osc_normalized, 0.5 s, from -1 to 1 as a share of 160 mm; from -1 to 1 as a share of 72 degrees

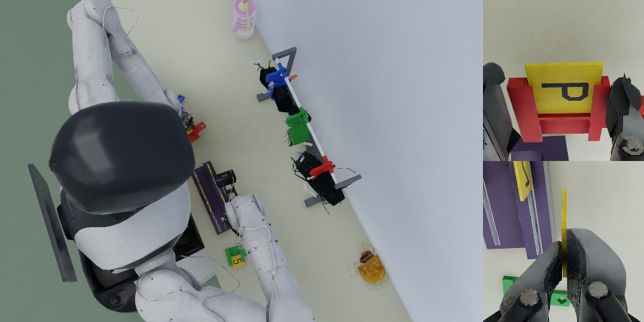R 247 -74 141, -1 25 -97, 100 -4 -2, 2. L 181 289 58, 14 -4 -99, 97 20 13, 60. Camera 193 -221 1330, 11 23 -97, 92 -40 1

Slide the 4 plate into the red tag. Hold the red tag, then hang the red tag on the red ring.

[0.177, 0.114, 0.108, 0.164, 0.000, -0.045, 1.00, 0.243, -0.177, 0.121, -0.060, -0.165, 0.021, 0.69]
